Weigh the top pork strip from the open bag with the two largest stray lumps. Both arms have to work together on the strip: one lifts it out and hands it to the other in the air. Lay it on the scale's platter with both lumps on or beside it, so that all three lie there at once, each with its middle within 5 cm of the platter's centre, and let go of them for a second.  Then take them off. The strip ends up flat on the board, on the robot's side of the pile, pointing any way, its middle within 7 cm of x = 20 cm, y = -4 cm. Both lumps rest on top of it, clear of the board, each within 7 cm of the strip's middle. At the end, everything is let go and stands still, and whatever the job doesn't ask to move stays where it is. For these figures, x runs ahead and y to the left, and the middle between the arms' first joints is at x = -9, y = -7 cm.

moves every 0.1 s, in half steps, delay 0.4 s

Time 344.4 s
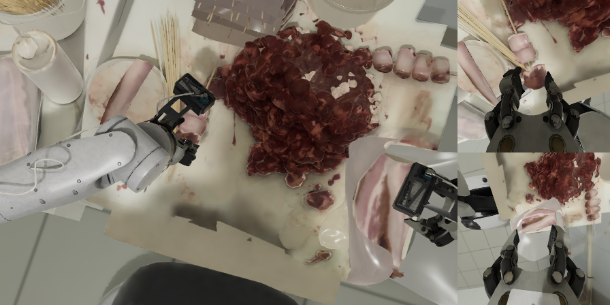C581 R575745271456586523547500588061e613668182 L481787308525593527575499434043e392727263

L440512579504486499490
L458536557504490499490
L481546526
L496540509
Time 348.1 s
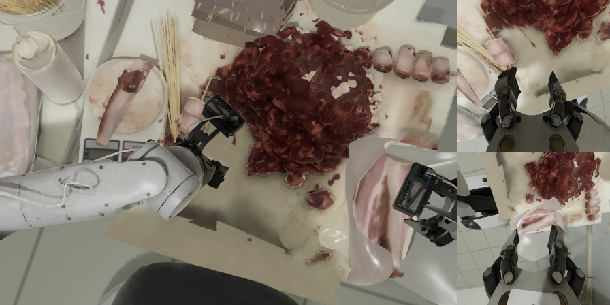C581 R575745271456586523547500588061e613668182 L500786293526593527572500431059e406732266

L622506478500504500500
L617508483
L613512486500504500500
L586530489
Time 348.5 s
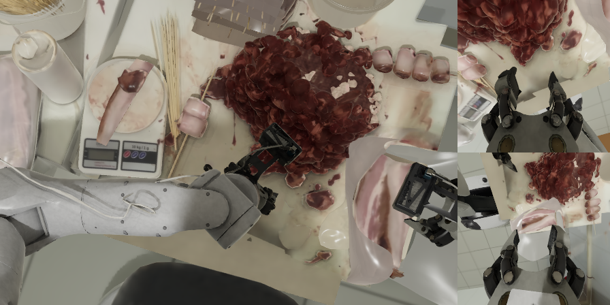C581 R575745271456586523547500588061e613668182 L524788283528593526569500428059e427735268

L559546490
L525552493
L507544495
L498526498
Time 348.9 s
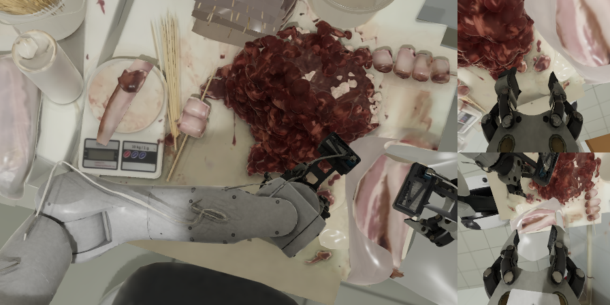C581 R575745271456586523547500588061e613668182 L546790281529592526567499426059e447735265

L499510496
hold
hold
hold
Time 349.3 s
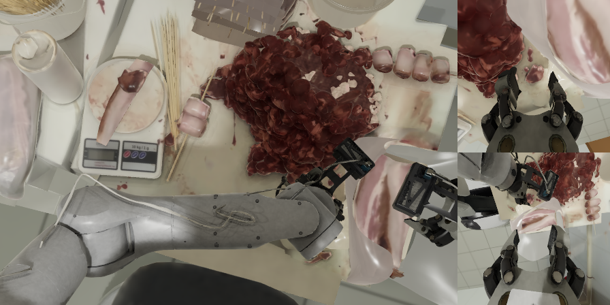C581 R575745271456586523547500588061e613668182 L549799280528593525568500426059e452736261

hold
L498504498
L495508497
L493510495
L493508497
L496508499
L496510499
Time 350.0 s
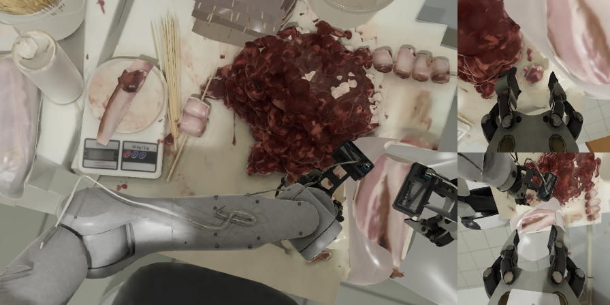C581 R575745271456586523547500588061e613668182 L549799280528593525567499426059e452736261

L494514499
L494510501
L496510501
L498512502e499510486
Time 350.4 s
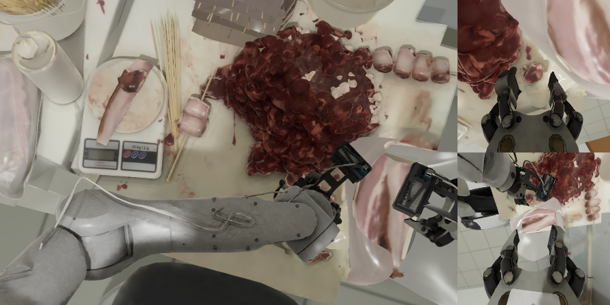C581 R575745271456586523547500588061e613668182 L549800279529593525567499426059e452737260

L498514500e501510484
L498508498
L500506502
L501508504
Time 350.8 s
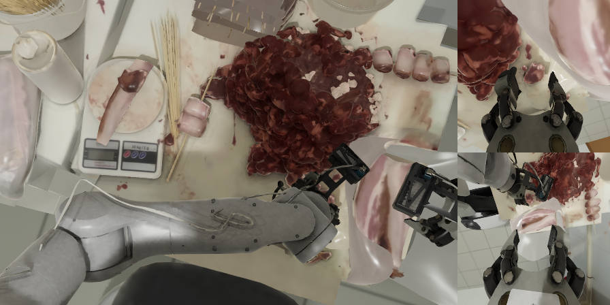C581 R575745271456586523547500588061e613668182 L548803279528592526567500426059e451738259

L500512502
L500508502
L500506502
L500508502
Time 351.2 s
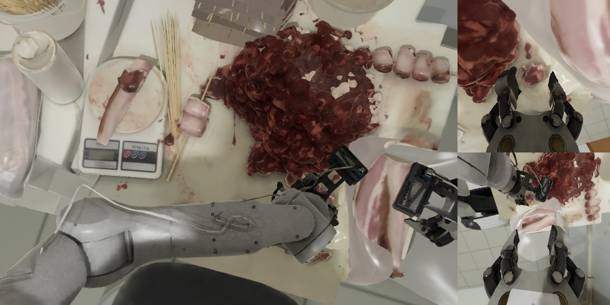C581 R575745271456586523547500588061e613668182 L548805279528593525567500426059e452739257

L498512500
L500500500
L500500500500500500500
L500500500
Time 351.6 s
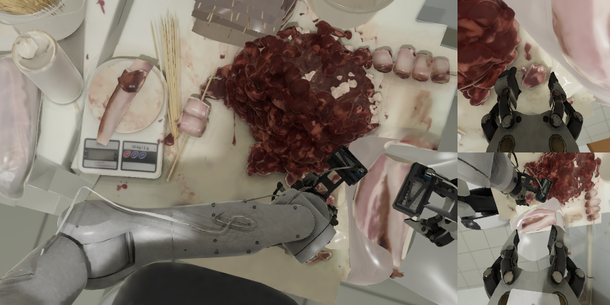C581 R575745271456586523547500588061e613668182 L549806279529592525567500426060e452739257

hold
hold
hold
L498500500500500500495
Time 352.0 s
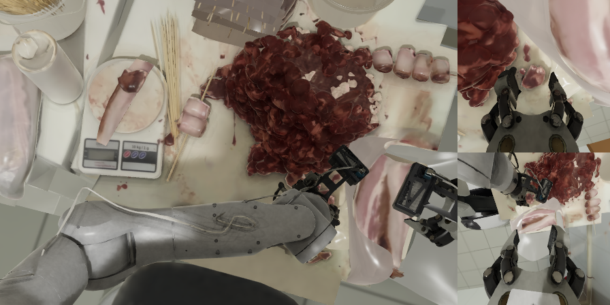C581 R575745271456586523547500588061e613668182 L549806279529592525567499426060e452739256

L498500500500500500495
L498500502500500500492
L498500502500500500492
L498500502500500500492
L500500500500500500492
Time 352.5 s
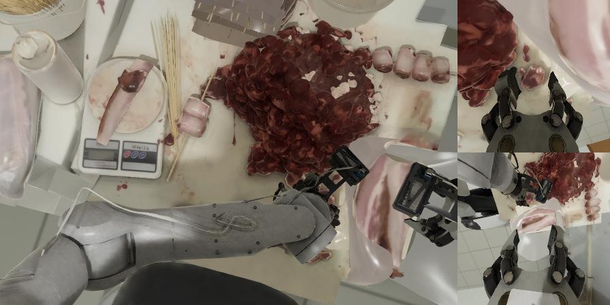C581 R575745271456586523547500588061e613668182 L549806279529592525567499426056e452740256

L500500500500500500492
L500500500500500500492
L500500500500500500492
L500500500500500500492
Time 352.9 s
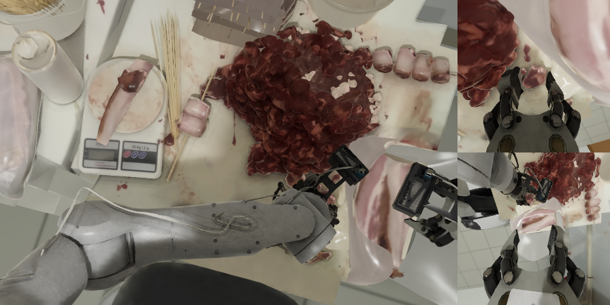C581 R575745271456586523547500588061e613668182 L549806279529592526567499426047e452740256

L500500500500500500492
L500500500500500500495
L500500500500500500506
hold
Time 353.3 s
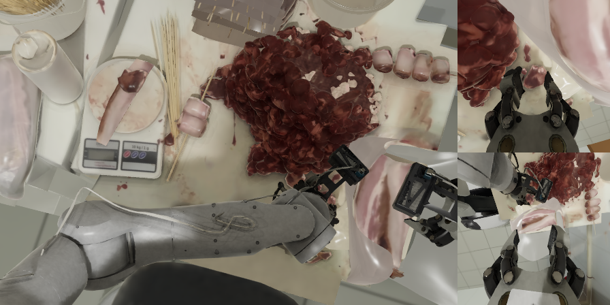C581 R575745271456586523547500588061e613668182 L549806279529592526567499426041e452740256

hold
hold
hold
L500476500
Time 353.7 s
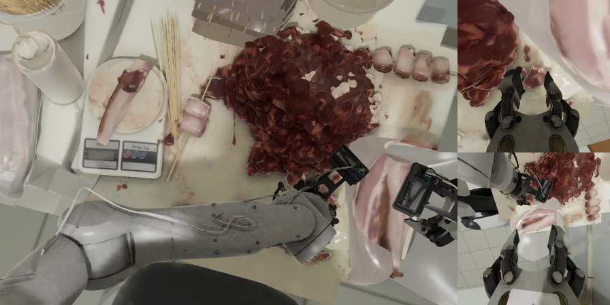C581 R575745271456586523547500588061e613668182 L549806279529592526567499426041e452739257

L500452500498500502500
L483424507
L462412512502500500500
L422438519502498500500
L394464523
L377484526502496500500
L378486524
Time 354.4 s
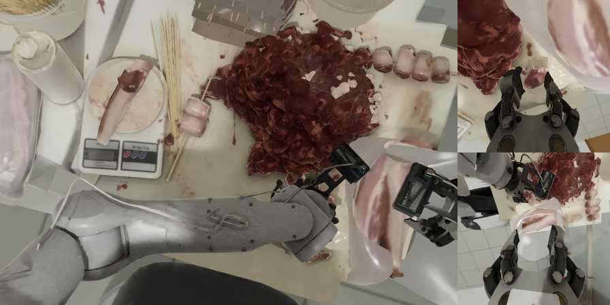C581 R575745271456586523547500588061e613668182 L544794279527593524567499426041e446738262

L379490528500494500500
L381490536500492500500
L384488545500492500500
L386488553502490500500
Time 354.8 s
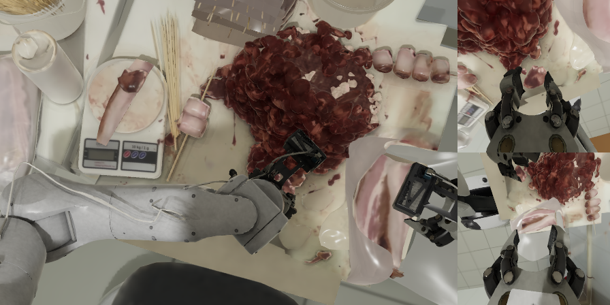C581 R575745271456586523547500588061e613668182 L521789283527593525568500427041e425736266

L390488562502486500500
L390490564500486500500
L394488572502486500500
L395490576502484500500
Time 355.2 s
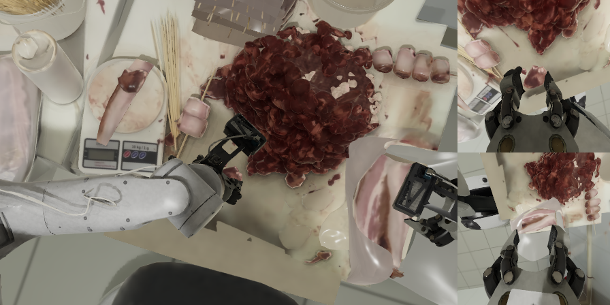C581 R575745271456586523547500588061e613668182 L500787290526593526572500430041e406733265

L399490579502482500500
L398490581502482502500
L402490580502484502500
L403494578502484500500
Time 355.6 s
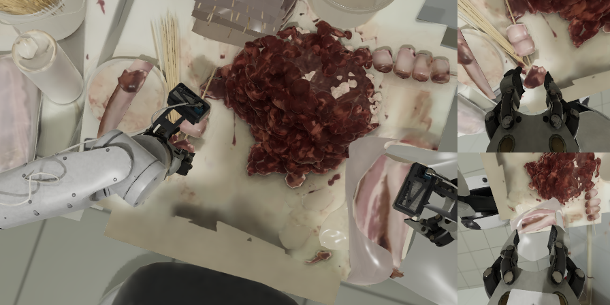C581 R575745271456586523547500588061e613668182 L479786303524593528578499437041e389726261

L426518559502486500500
L447540541500490502500
L475546517
L493542505
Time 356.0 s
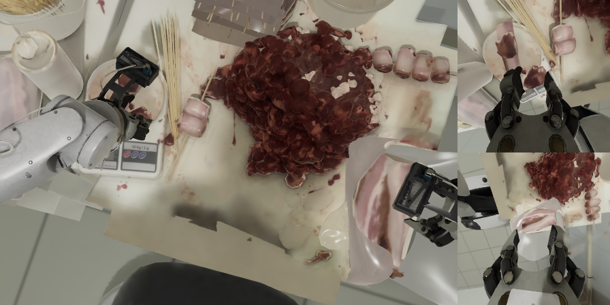C581 R575745271456586523547500588061e613668182 L457784320520593531585499447041e379719258

L502524498
L502508498
hold
hold
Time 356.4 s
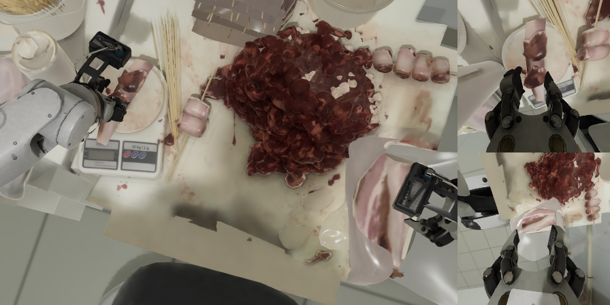C581 R575745271456586523547500588061e613668182 L449792326518593532587500451041e378718256

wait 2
L502500502502500500521
L502500502502500500521
L502500498500500500514
hold
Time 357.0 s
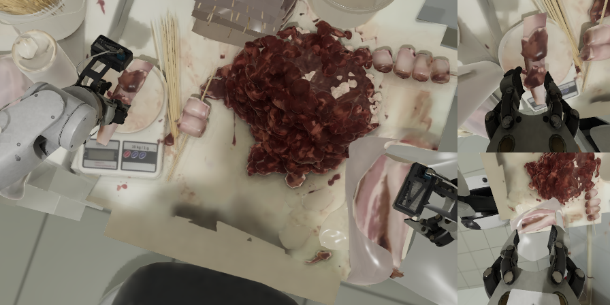C581 R575745271456586523547500588061e613668182 L449793325518593532587500451041e378719256

hold
hold
hold
L497478496
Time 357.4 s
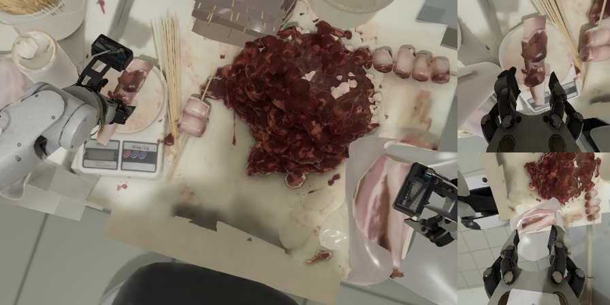C581 R575745271456586523547500588061e613668182 L450793326518593533587500451061e378719256

L497456493500498500500
L489460476502490500500
L481478455502484500500
L482498449498486500500
L486504462500488500500
L493502483
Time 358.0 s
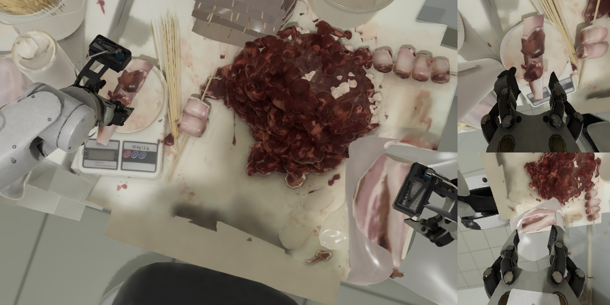C581 R575745271456586523547500588061e613668182 L449787323517593534589500454061e376717255

L497500494
L499496504
L499496504
L498498502
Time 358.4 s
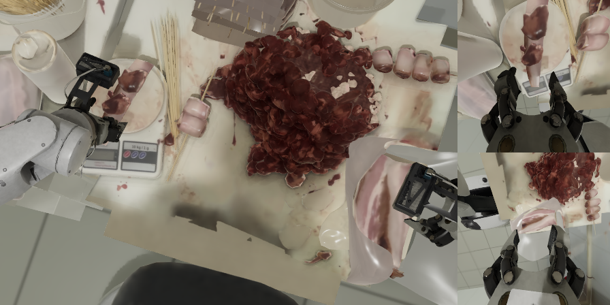C581 R575745271456586523547500588061e613668182 L446788315514593534592500461061e372714251

hold
hold
hold
hold
hold
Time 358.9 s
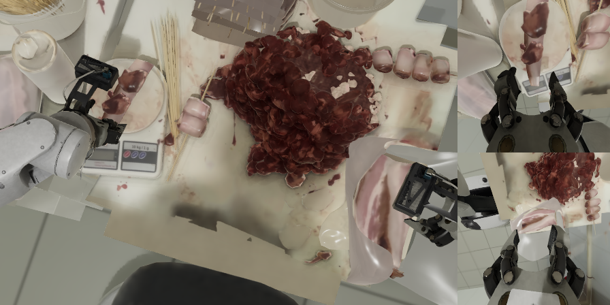C581 R575745271456586523547500588061e613668182 L446788315514593535592500462061e372714251

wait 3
L500504502500502500495
L500508502500502500495
L500514500500502500494
L502516498
L502516498
L502516498
L502512498
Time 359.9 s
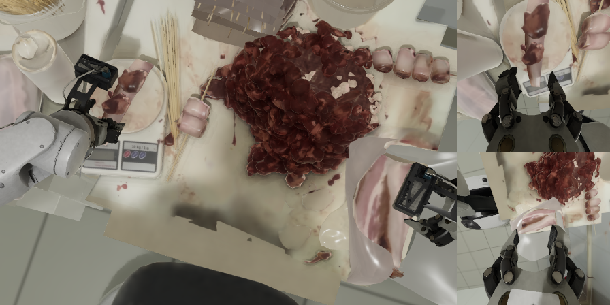C581 R575745271456586523547500588061e613668182 L446789316515592535592500461056e372714251

L500512498
L500512498
L502516498
L502512498
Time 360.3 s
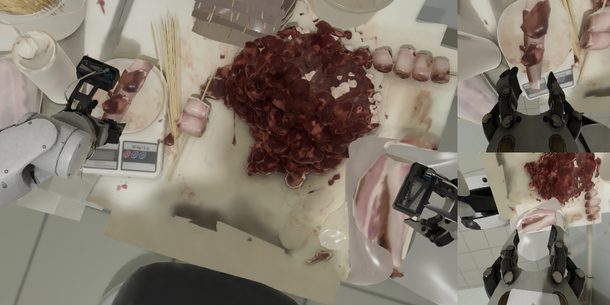C581 R575745271456586523547500588061e613668182 L446791316515593535592500461054e372715250

L501512496
L502512498
L502516498
L502512498
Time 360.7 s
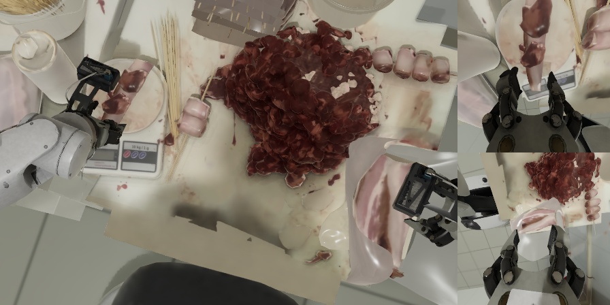C581 R575745271456586523547500588061e613668182 L446793316515593535592500461054e373716250

L501512496
L502514498
L501516496
L501510496
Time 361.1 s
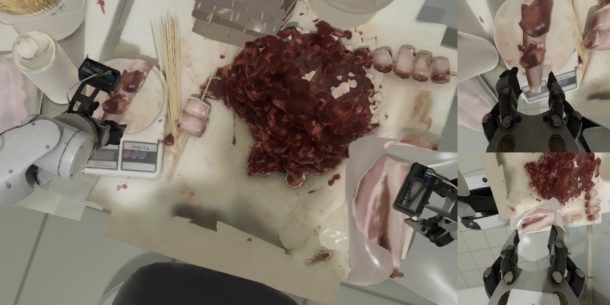C581 R575745271456586523547500588061e613668182 L446794316515593535592500461054e373717250

L502506498
L500500500
hold
hold
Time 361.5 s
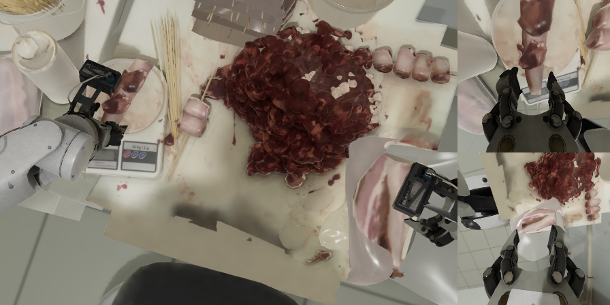C581 R575745271456586523547500588061e613668182 L446796316515592535592500461054e373718250

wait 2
L500502500500500500460
L500502500500500500460
L502502498500500500460
L500500498500500500469
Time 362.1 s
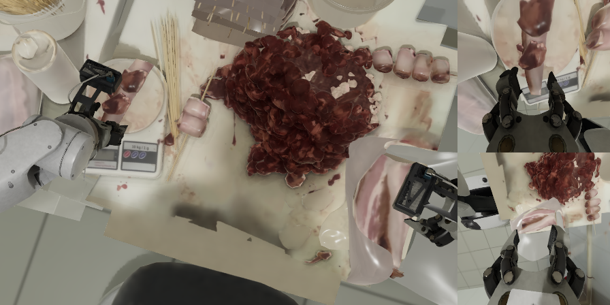C581 R575745271456586523547500588061e613668182 L446796316515593535592500460054e373718250

L500500498500500500469
L500500498500500500469
hold
hold
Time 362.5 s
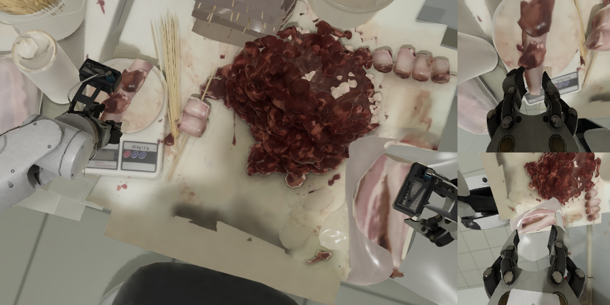C581 R575745271456586523547500588061e613668182 L446796316515592535592500461031e373717250

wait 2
L500486500
L500470500
L501464504
L501466506
L501480504
L501490506
L501496504
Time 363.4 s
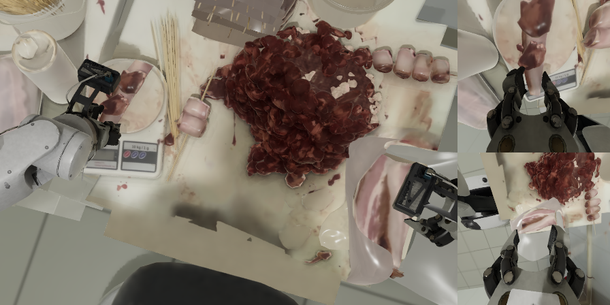C581 R575745271456586523547500588061e613668182 L446793315515593534592500461031e373716250

L501496504
L500498502
L500498502
hold
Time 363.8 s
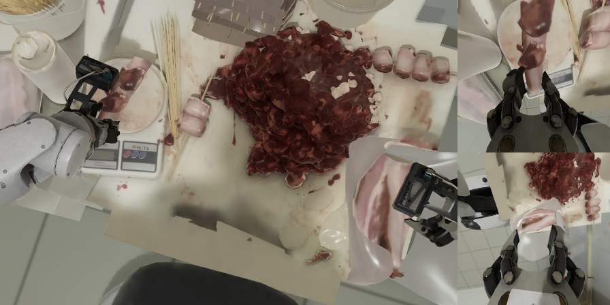C581 R575745271456586523547500588061e613668182 L446790316515593535592500461031e372715250

hold
L510498488500508500490
L519498474500514500490
L531502449500526500490
L540506433500534500490
L547508426498536500490
L550506423498538500490
L555508426498540500490
L560508429498540500490
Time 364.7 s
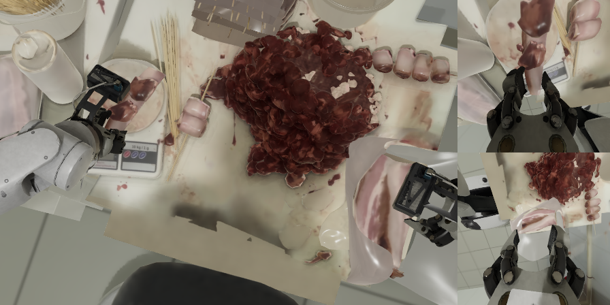C581 R575745271456586523547500588061e613668182 L451789309520592533586500449031e371714250

L565510434500538500490
L569510438500538500490
L572512439498540498490
L575512445498540498490
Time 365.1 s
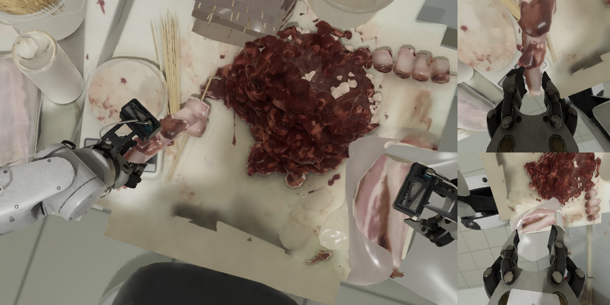C581 R575745271456586523547500588061e613668182 L462790294528593526566501425031e373716250

L574516449500538500490e549550509
L576518449500538500490e555550510
L559534456498530500490
L543550467498522500490
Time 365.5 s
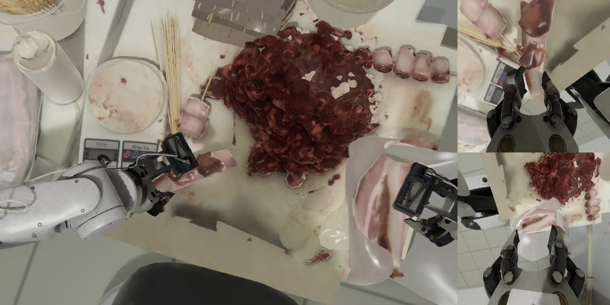C581 R575745271456586523547500588061e613668182 L476792282534592516542501409031e379723253

L521550482498512500490
L508542490
L501526496
L500512492
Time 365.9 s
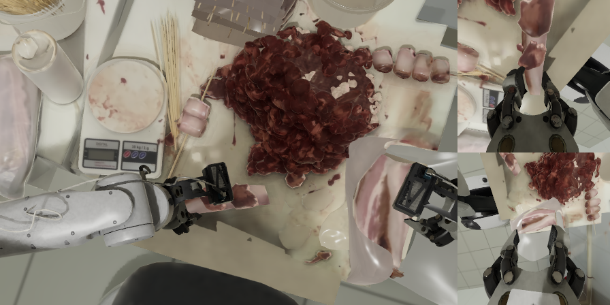C581 R575745271456586523547500588061e613668182 L488798274537592509521501402031e387730254

L501502494
L501502496
L501502496
L501502496
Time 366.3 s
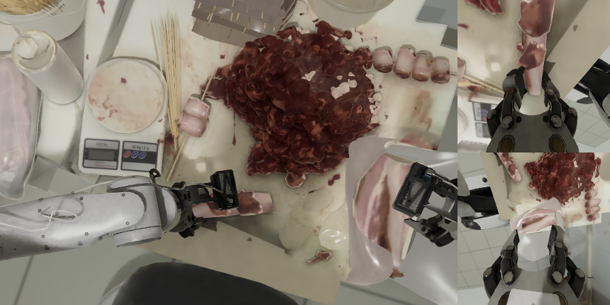C581 R575745271456586523547500588061e613668182 L489804274537593508519501402031e389732254

hold
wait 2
L500504500
L500510500
L500512500
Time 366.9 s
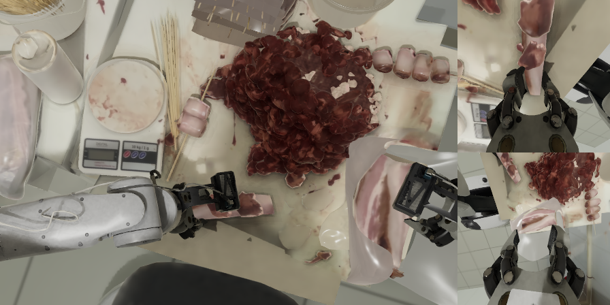C581 R575745271456586523547500588061e613668182 L489804273537593507519500402031e390732254

L500512500
L500512500
L498512500
L500500500
L500500500
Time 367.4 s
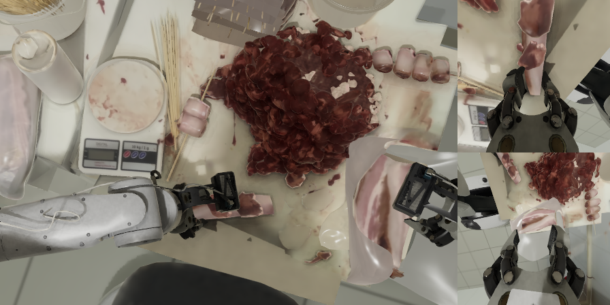C581 R575745271456586523547500588061e613668182 L490806273537592507519500402031e390733254

hold
hold
hold
L498500500500500500531
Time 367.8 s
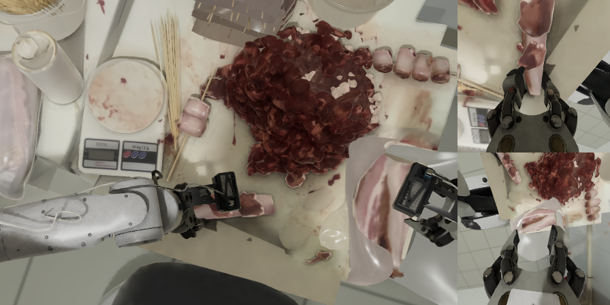C581 R575745271456586523547500588061e613668182 L490806273538592508518501402031e390733254

L498500500500500500531
L498500500500500500527
L498500500500500500508
hold
hold
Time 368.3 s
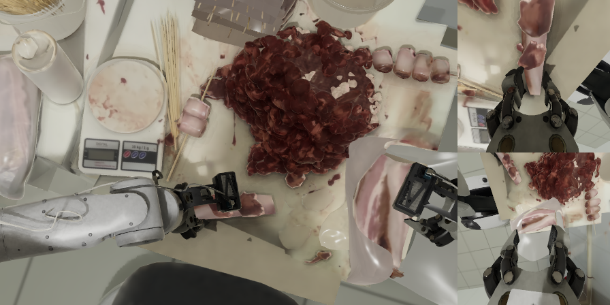C581 R575745271456586523547500588061e613668182 L490806273538592507519500402044e390733254

hold
L502478500
L502458500
L496432511
L489416516
L475412529
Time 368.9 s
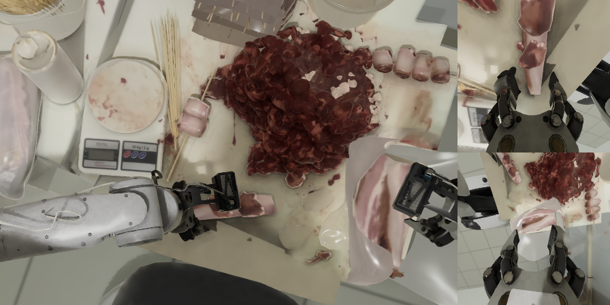C581 R575745271456586523547500588061e613668182 L490805272537593507518500402061e390732254

L465416537
L463430540
L468442537
L475458527
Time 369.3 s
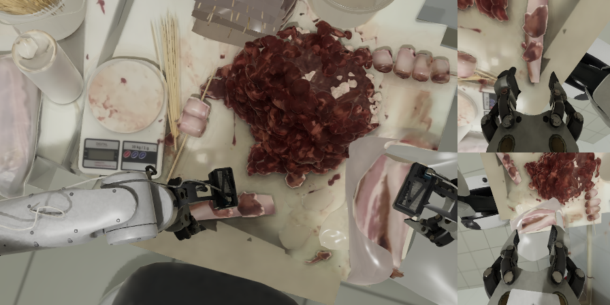C581 R575745271456586523547500588061e613668182 L488792273537593506518499402061e387729256

L482468522
L490482512
L497492507
L498498502
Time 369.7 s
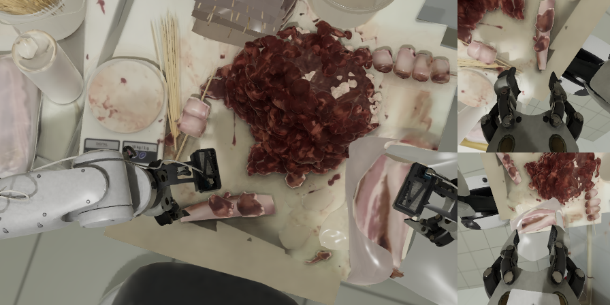C581 R575745271456586523547500588061e613668182 L481779279538592507518499402061e381721258

hold
hold
hold
hold
